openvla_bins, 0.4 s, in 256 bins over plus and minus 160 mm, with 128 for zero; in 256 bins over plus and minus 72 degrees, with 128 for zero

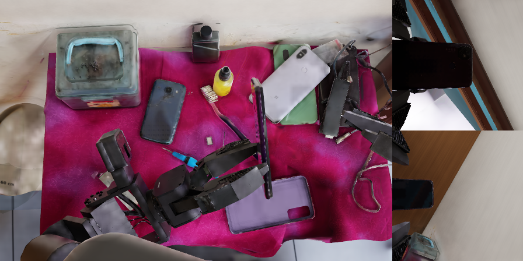R 200 -15 648, -90 -42 -11, 2 -29 96, 82. L 95 33 667, 89 -44 -15, -2 29 -96, 74. Camera 912, 0 -23 -97

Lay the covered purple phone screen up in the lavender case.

98 141 134 127 132 116 255 128 128 128 128 128 128 184
